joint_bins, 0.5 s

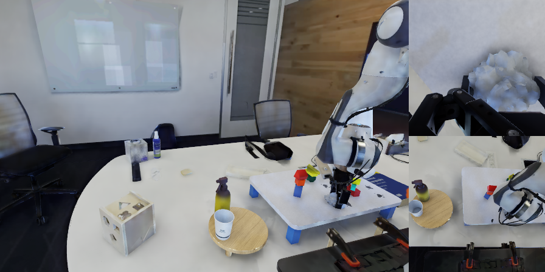R joints -13 33 -2 -145 25 181 81, 407 -154 109, 5 -2 -100, 85 -52 5, 77. Camera -146 612 662, 90 -28 -34, -29 -96 3

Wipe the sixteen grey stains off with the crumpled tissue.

115 127 130 126 123 129 122 107
